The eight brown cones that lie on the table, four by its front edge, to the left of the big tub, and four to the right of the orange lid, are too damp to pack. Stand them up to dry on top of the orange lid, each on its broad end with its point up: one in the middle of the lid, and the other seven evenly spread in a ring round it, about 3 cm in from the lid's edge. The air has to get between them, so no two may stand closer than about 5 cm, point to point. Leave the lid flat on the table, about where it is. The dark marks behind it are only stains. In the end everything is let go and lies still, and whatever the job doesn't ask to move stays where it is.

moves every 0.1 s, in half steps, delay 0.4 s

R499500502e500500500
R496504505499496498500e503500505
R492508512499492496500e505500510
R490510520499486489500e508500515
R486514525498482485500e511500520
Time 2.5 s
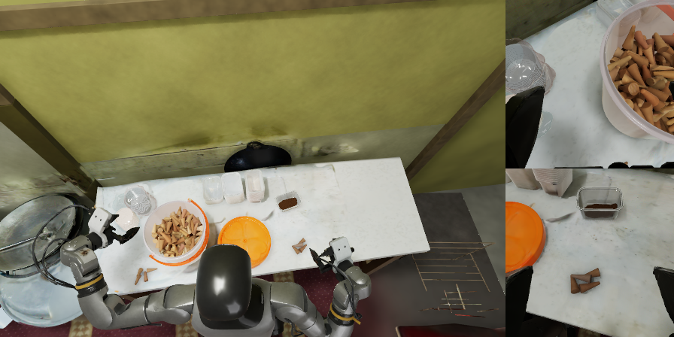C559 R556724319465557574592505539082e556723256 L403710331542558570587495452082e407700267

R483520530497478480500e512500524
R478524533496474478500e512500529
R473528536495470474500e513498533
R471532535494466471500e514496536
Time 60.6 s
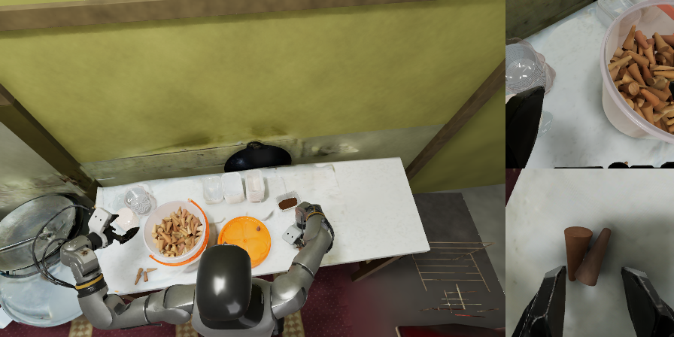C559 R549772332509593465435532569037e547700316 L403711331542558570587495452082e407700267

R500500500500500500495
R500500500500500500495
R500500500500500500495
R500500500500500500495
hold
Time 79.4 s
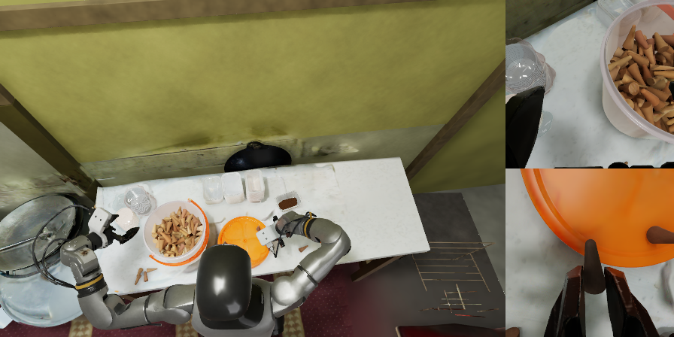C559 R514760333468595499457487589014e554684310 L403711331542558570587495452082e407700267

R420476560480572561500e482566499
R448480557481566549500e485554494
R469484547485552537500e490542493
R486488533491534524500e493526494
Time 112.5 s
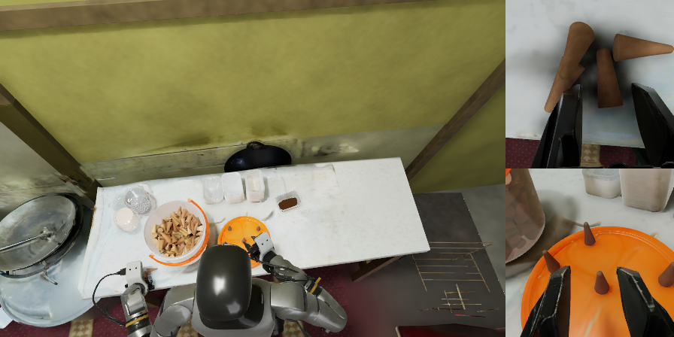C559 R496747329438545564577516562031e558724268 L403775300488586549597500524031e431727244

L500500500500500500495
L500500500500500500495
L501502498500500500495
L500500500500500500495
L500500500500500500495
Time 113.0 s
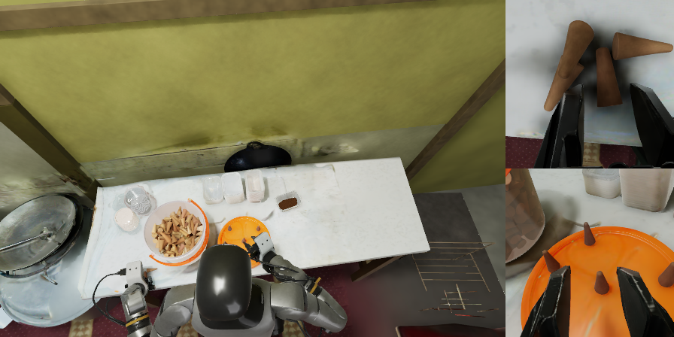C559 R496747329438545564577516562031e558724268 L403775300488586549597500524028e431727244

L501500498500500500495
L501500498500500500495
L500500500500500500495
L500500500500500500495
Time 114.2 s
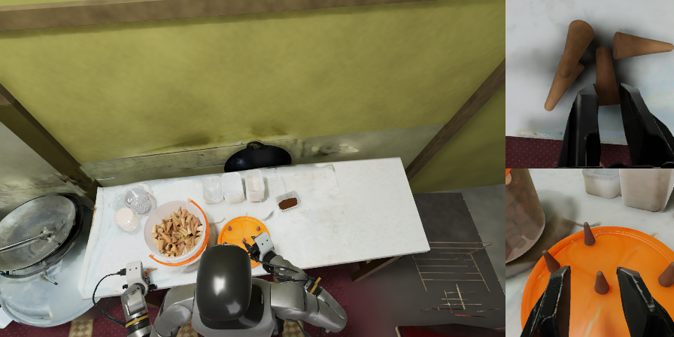C559 R496747329438545564577516562031e558724268 L403775300487586549597501524014e431727244

L496464499
L494446498
L492426498515500505500
L492414498531500507500
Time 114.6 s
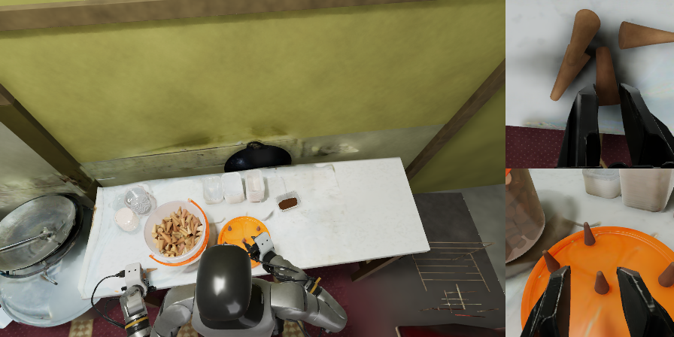C559 R496747329438545564577516562031e558724268 L402774298487587548597501524014e431726242

L490404499541500510500
L488398507544502513500
L488396505544502515500
L489398501544502515500
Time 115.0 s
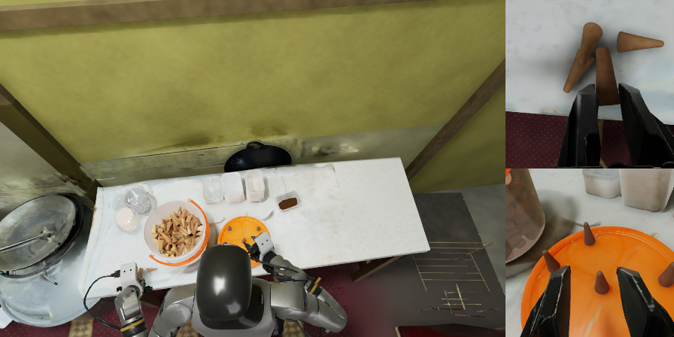C559 R496747329438545564577516562031e558724268 L401765297486585551597500525014e431724240

L491398502544502515500
L491400502544502515500
L494400498542502514500
L494400498542502512500
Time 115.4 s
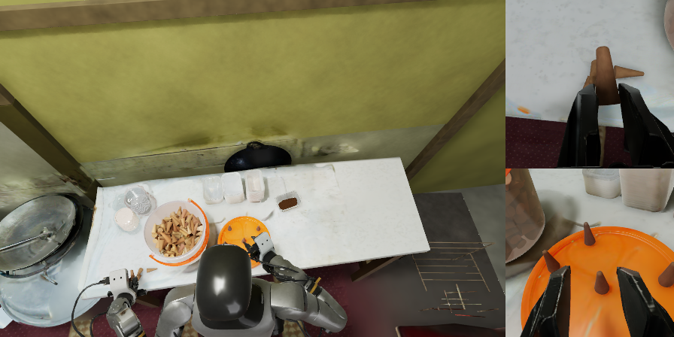C559 R496747329438545564577516562031e558724268 L400750297482568571597499526014e437722235

L496398499544502513500
L495400496544500513500
L495436494529498509500e507498496
L497468497513500504500e504494495
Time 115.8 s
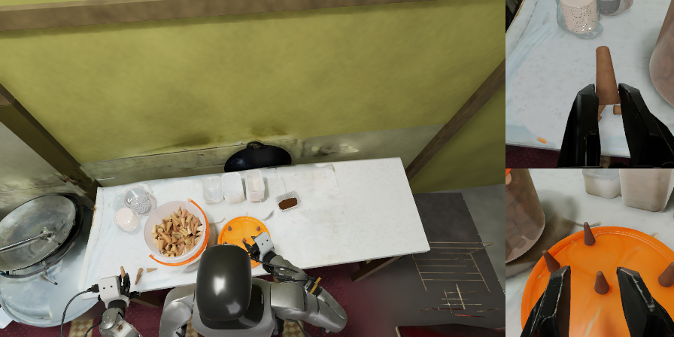C559 R496747329438545564577516562031e558724268 L398733297477547585597500525014e442722233

L499490498
L499496498
hold
L499498498
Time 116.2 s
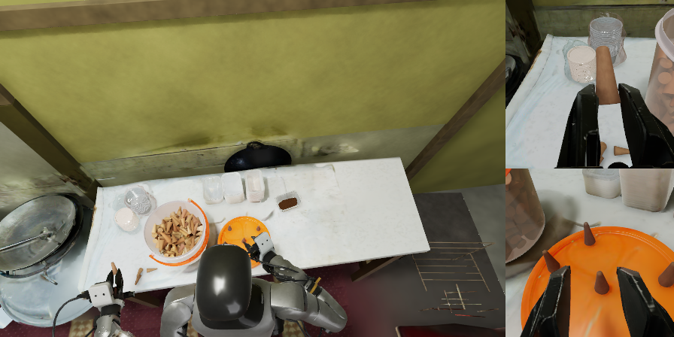C559 R496747329438545564577516562031e558724268 L398720297476527593597501525014e444724234

hold
hold
hold
L506500508501504496500e495502503
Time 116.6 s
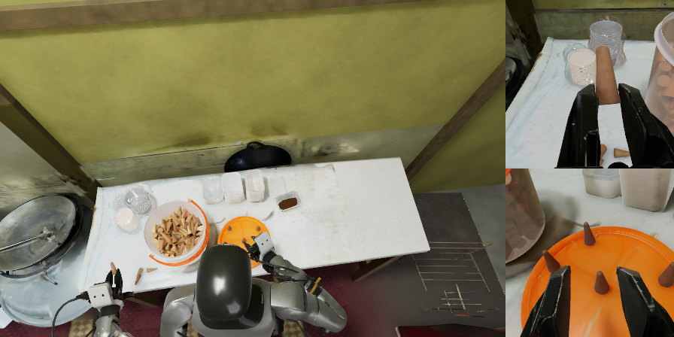C559 R496747329438545564577516562031e558724268 L398719297476525594597501525014e444723233

L524504532505518491500e483506509
L552506565509538484500e466514523
L585508592513560477500e451522538
L617506604514578473500e439522551
L644500599511590470500e434520562
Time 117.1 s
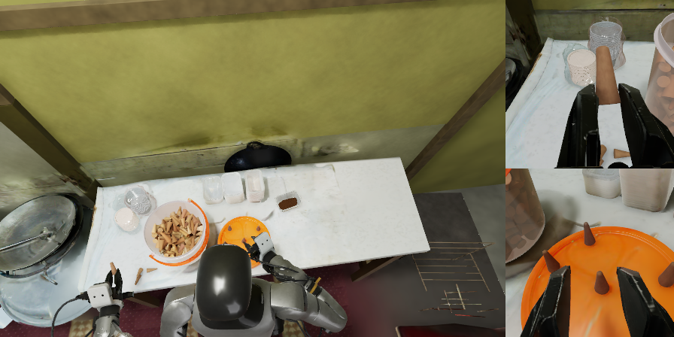C559 R496747329438545564577516562031e558724268 L398718297476525594597501525014e444723233

L665496582504600472500e430512573
L673492556499604477500e431504580
L670494525492604483500e436496581
L655498498486598490500e443488581
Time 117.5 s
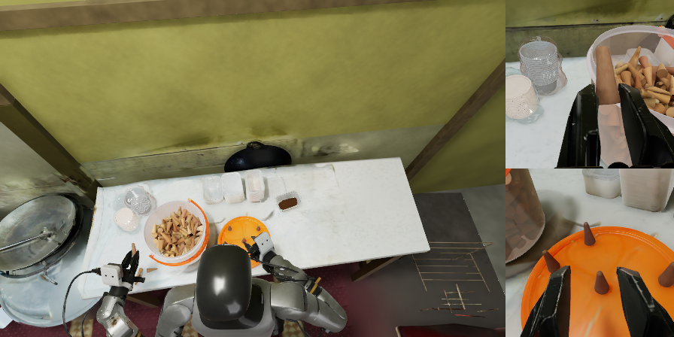C559 R496747329438545564577516562031e558724268 L413718314516517597598489486014e434726240

L634504477482590497500e453480576
L606508465479578500500e461476568
L578508463479564502500e468474557
L553508468482548503500e479478544
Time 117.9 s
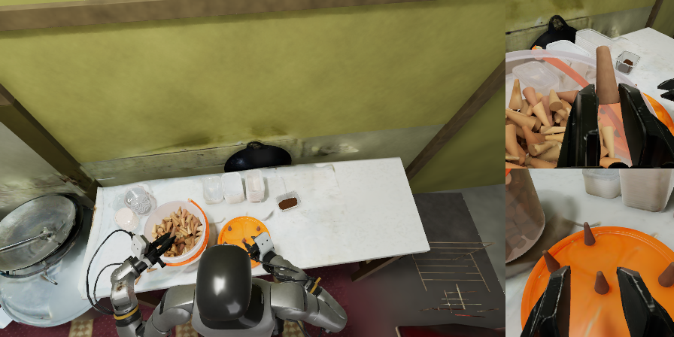C559 R496747329438545564577516562031e558724268 L442716323571513569570479432014e422726254

L532506478489530503500e488486528
L516502488494514500500e495494515
L507498496498506499500
L504496499
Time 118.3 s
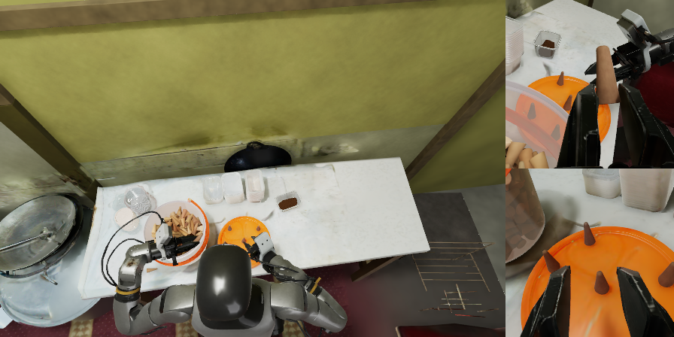C559 R496747329438545564577516562031e558724268 L460717318594519529534471411014e415722265

L504496501
L504496501
L504496501
hold
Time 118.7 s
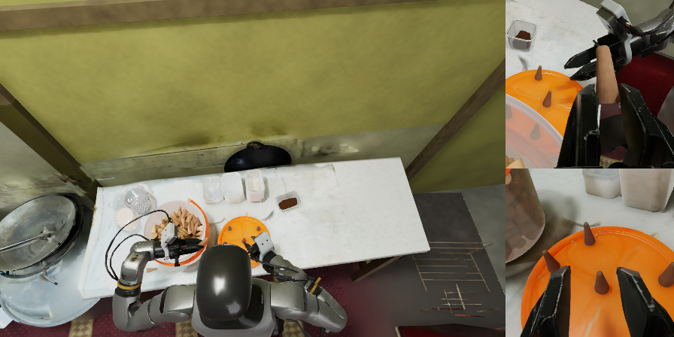C559 R496747329438545564577516562031e558724268 L462718316596520520526467409014e413721267

hold
hold
hold
R494498500499496502500e499502504
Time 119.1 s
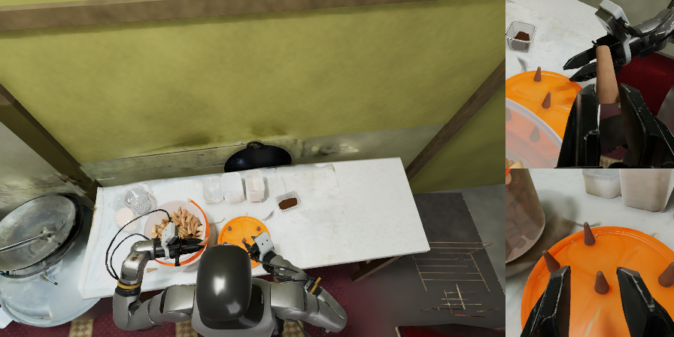C559 R496747329438545564577516562031e558724268 L463717316596520520526467409014e413721267

R476492495496488513500e497506512
R451482490492476527500e492510521
R430466483488466542500e487516530
R416450473485456552500e485518537
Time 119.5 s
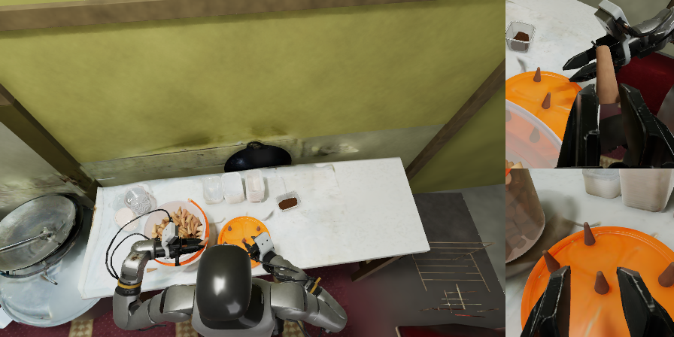C559 R496747329438545564577516562031e558724268 L463717316596520519525467409014e413721268

R417434465484450560500e482518540
R424418461485448564500e481516544
R439406461489448566500e479514544
R454404464492450562500e479512544
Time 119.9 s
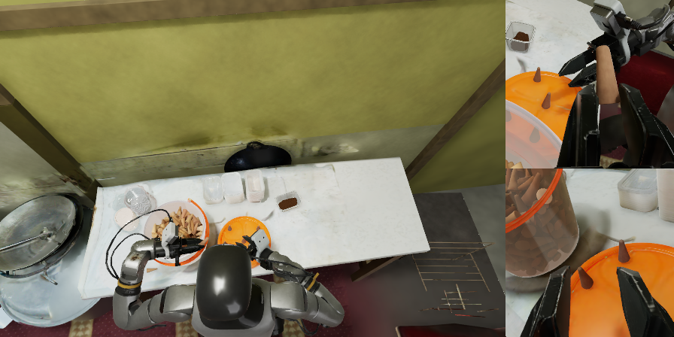C559 R486742327422535551562531573031e557726272 L463717316596520519525467409014e413721268

R472410469494456557500e480508538
R486426477493466544500e485506531
R494450486495478530500e490502520
R498474493497490516500e495502511
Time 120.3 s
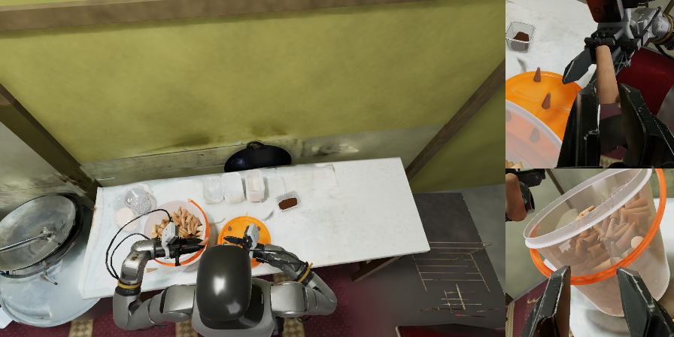C559 R473727321402504521520551583031e554729280 L463717316596520519525467409014e413721268

R500490500498496506500
R499494502
R499496502
hold
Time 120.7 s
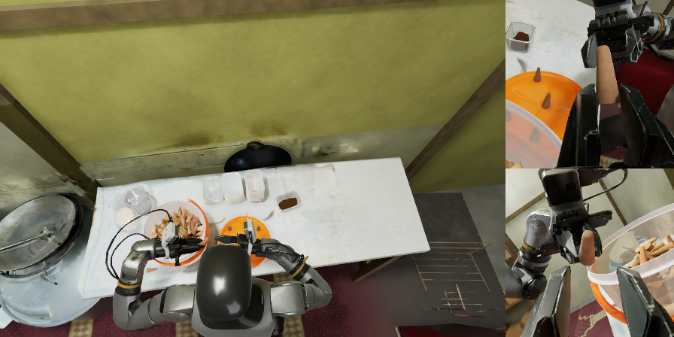C559 R471716317402481503492555583031e551730285 L463717316596520519525467409014e413721268

hold
R493496502
R487494500
R483494501
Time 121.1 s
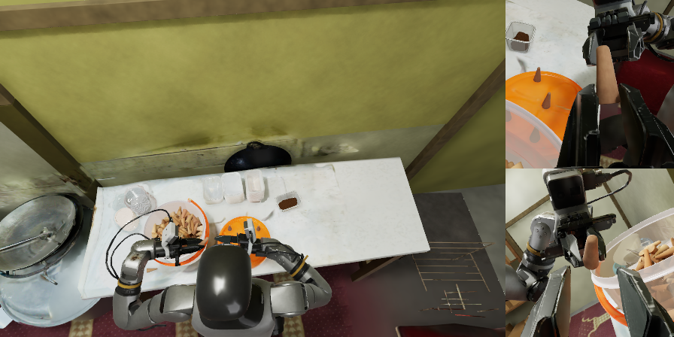C559 R471715317402480502490555583031e551730286 L463717316596520519525467409014e413721268

R483496501
R484496499
R487498500
R489498501501502498495
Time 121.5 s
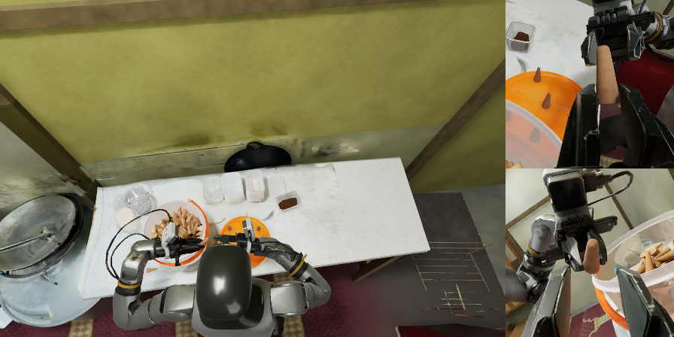C559 R469715317402479502490555583031e550730287 L463717316596520519525467409014e413721268

R489498501501502498495
R490498499502500499495
R488496497
R488496499
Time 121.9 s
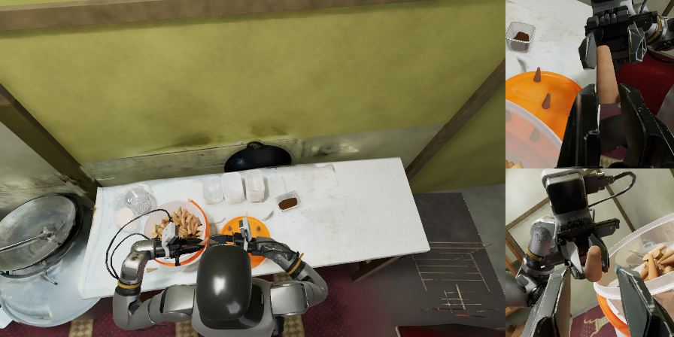C559 R467714317402479502490555583030e549731288 L463717316596520519525467409014e413721268

R489498501
R489498501
R489500501
R489500501
